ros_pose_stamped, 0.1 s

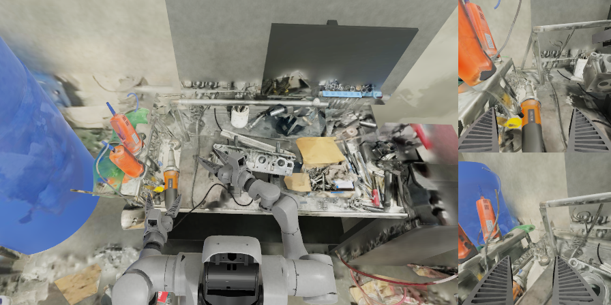R 492 101 279, 66 69 -30, 66 -72 -22, 72. L 342 271 188, 94 2 -35, 2 -100 -2, 119. Camera -110 16 1275, 53 0 -85, 3 -100 2
right_pose: {position: {x: 0.4915, y: 0.1009, z: 0.2788}, orientation: {x: -0.773, y: -0.229, z: -0.513, w: 0.294}}
right_gripper: {position: 0.0716}
left_pose: {position: {x: 0.3418, y: 0.2714, z: 0.1880}, orientation: {x: -0.823, y: -0.001, z: -0.568, w: 0.013}}
left_gripper: {position: 0.1187}

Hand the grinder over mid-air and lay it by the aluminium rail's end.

right_pose: {position: {x: 0.5022, y: 0.1330, z: 0.2673}, orientation: {x: -0.792, y: -0.204, z: -0.492, w: 0.297}}
right_gripper: {position: 0.0653}
